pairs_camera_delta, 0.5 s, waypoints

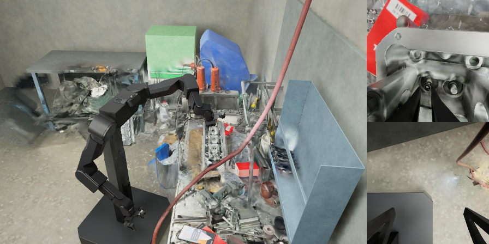R -289 653 1776, 41 83 37, -37 52 -77, 99. L 197 38 1887, 26 67 69, 3 71 -70, 15. Base. Camera 1214, 0 -83 -56

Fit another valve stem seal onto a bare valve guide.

R: position x=+0 y=+0 z=+0 | L: position x=+2 y=-12 z=-11 rotation rx=-0.3 ry=-0.1 rz=-0.8 grip=-1 | base forward=+0 left=+0 turn_left=+0.0
